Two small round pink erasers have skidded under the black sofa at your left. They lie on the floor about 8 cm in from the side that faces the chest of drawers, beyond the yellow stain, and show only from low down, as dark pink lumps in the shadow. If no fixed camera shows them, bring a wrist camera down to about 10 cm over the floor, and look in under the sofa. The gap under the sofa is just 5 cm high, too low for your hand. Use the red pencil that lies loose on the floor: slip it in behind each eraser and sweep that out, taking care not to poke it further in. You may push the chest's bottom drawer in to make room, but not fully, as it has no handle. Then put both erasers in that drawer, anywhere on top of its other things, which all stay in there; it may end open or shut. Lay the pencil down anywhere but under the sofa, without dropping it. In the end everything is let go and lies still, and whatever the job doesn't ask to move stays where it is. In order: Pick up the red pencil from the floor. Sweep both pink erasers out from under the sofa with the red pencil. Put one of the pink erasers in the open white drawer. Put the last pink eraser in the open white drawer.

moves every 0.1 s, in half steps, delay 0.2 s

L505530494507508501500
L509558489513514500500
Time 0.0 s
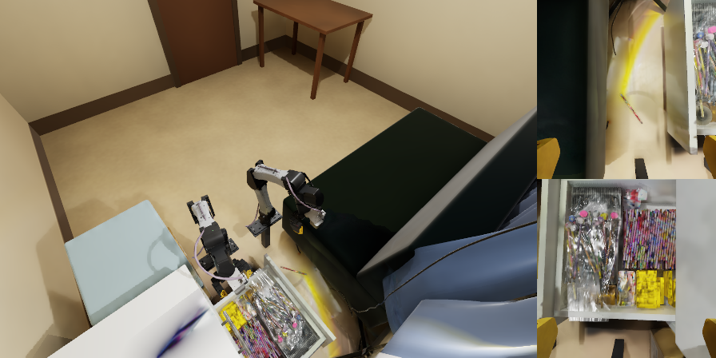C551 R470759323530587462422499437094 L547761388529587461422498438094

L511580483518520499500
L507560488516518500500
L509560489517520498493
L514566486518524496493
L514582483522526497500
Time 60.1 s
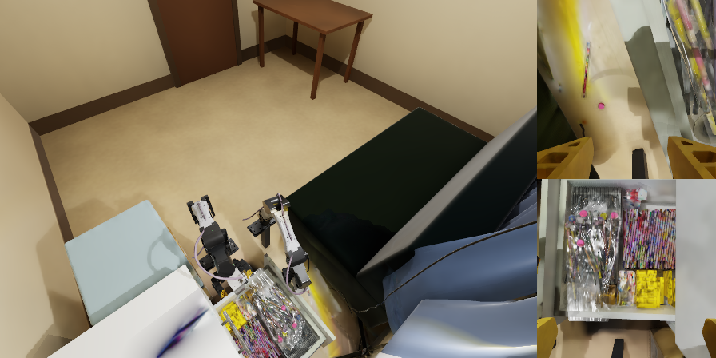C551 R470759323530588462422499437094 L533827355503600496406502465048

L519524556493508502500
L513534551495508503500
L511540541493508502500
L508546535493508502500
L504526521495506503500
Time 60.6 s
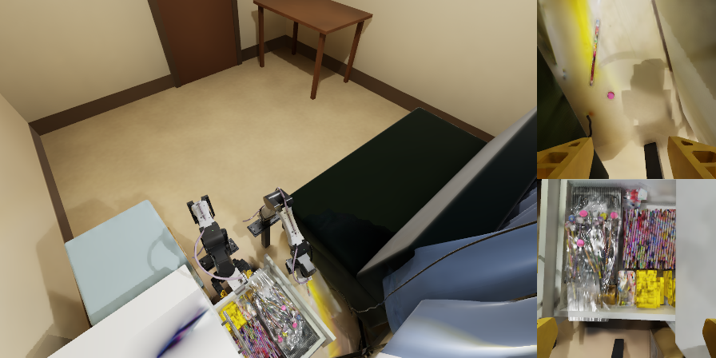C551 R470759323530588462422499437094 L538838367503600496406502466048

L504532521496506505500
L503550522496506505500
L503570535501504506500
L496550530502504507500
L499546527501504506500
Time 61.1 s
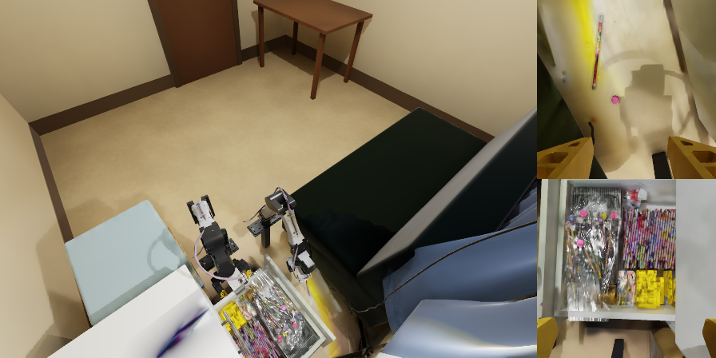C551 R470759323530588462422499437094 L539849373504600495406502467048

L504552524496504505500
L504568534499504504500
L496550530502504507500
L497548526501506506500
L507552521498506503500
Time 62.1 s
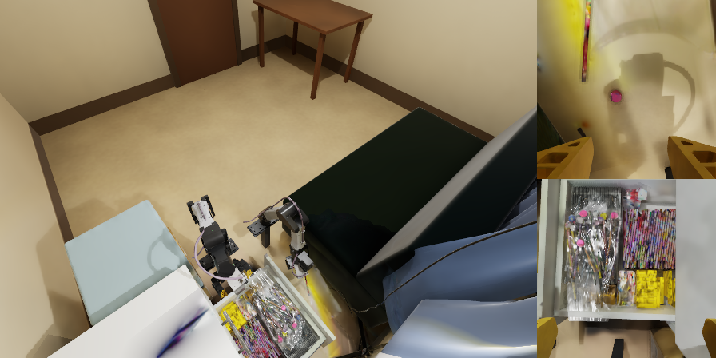C551 R470759323530588462422499437094 L540874385502600498406502467048

L498548529502504507500
L500548526501506506500
L507554521498506503500
L508570532
L507548521
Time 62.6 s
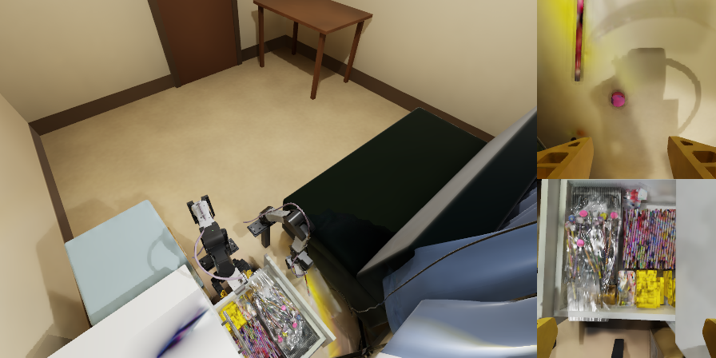C551 R470759323530588462422499437094 L541887391501600499406501466048

L514546511497506500500
L523552503494506498500
L521562509
L513546513
L514538501
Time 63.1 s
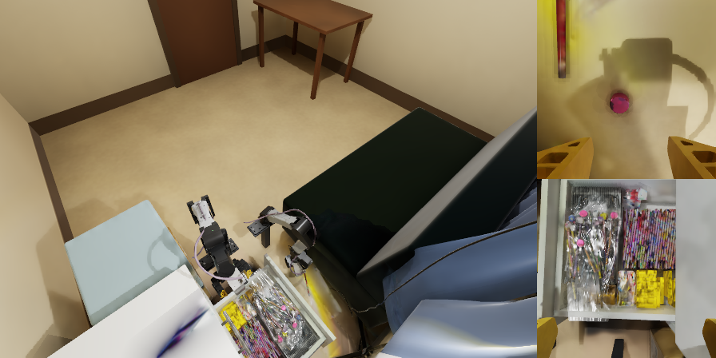C551 R470759323530588462422499437094 L540900397500600501406500467048

L520534491496504499500
L519534489
L516520492
L515516491
L517516488495502496500
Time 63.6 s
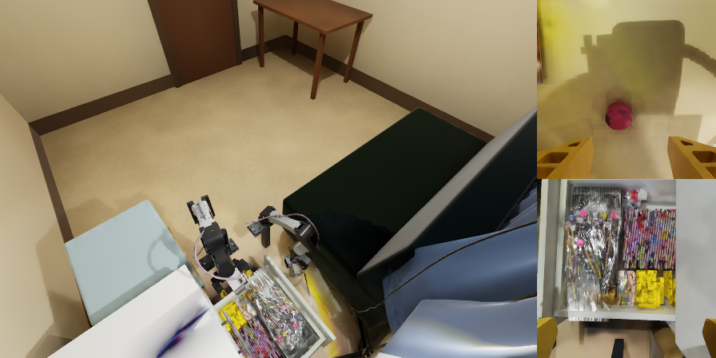C551 R470759323530588462422499437094 L540908399498600502406499467048

L518518486495502496500
L516518490
L514516488
L514516488
L514512488
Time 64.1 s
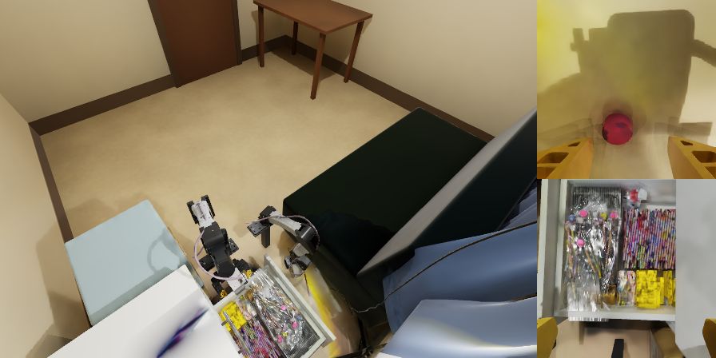C551 R470759323530588462422499437094 L540912399499600501405499467048

L514506488
L516502487
L516500487
L516500487
L512500491
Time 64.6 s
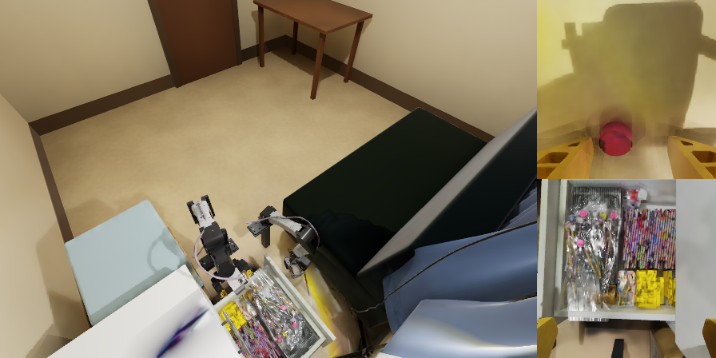C551 R470759323530588462422499437094 L540913399499600501405499467048

L508500493
L504498498
hold
hold
hold
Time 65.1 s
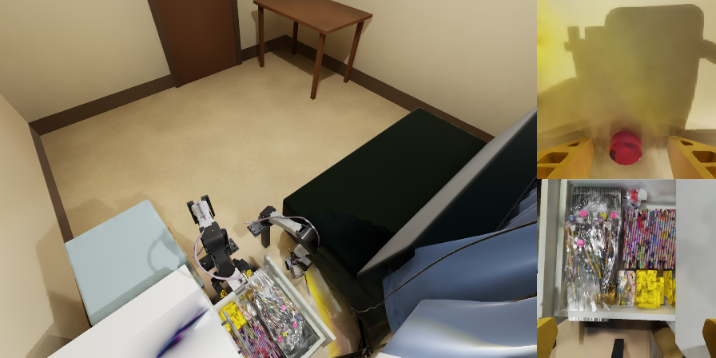C551 R470759323530588462422499437094 L542914398500600500405500468048

hold
L500498497499500502462
L500498497499500502462
L500498497499500502481
L500498497499500502492
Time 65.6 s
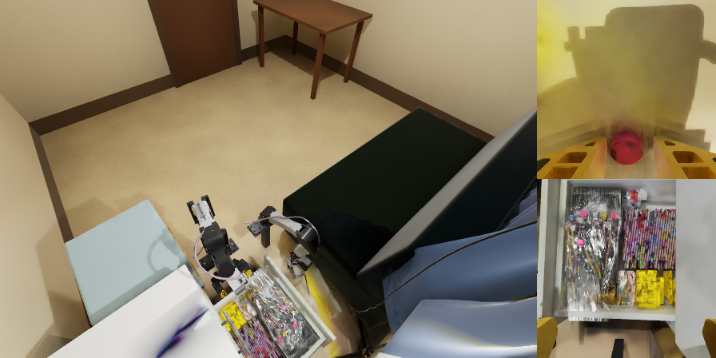C551 R470759323530588462422499437094 L542914398500600500405500468018

L501498498500500500492
L502498497500500500492
L502498497
L502498497
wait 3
L502500497
L502498497
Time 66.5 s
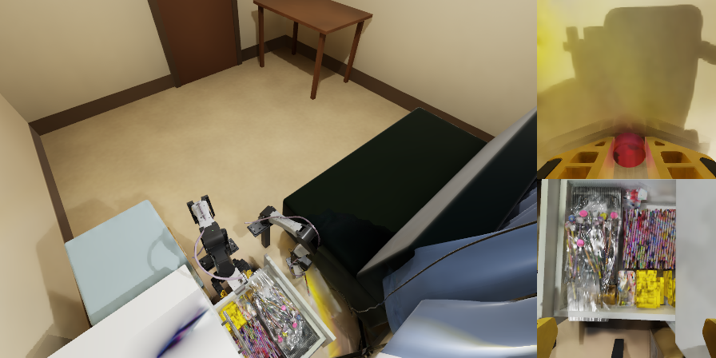C551 R470759323530588462422499437094 L542914398499600500405499468018

hold
L501454496
L501408493
L504374472495500496490
L505370458492500494490
L493376451492500497490
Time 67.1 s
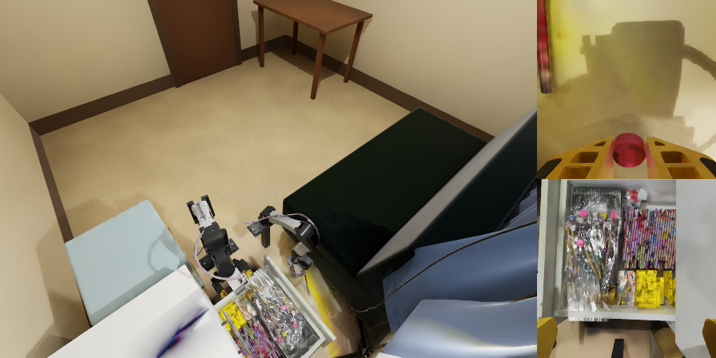C551 R470759323530588462422499437094 L542901397499600500405499468018

L487380446492496497490
L487380442491494498490
L487382442491494498490
L489382443490494497490
L493382438491494495490
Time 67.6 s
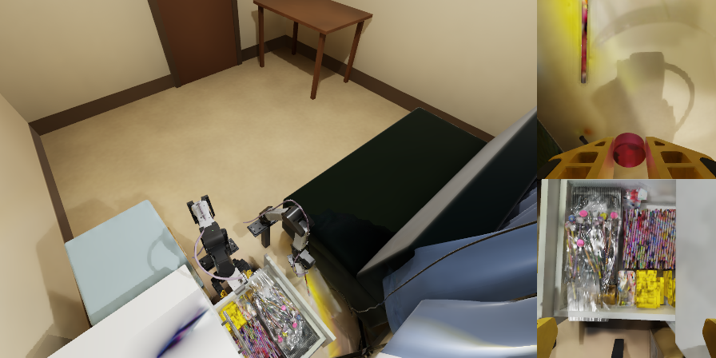C551 R470759323530588462422499437094 L541874386500600497404499471018

L498380432489494494490
L504376424488494493490
L504374424485492493490
L502376423485492493490
L496380421487494494490
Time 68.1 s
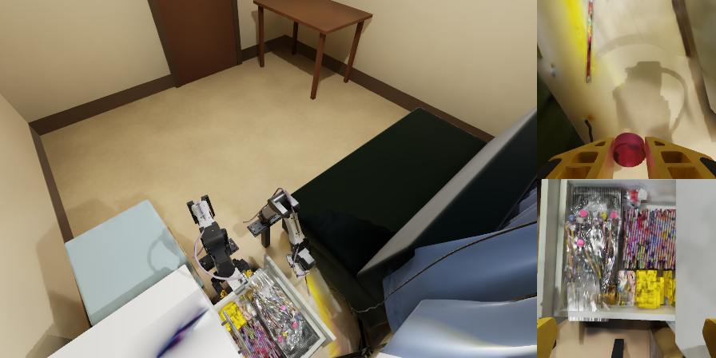C551 R470759323530588462422499437094 L538849376501600494404499471018

L490382416487494494490
L474398403488494496490
L459412394488494496490
L451444400492492497490
L451474413497490498490
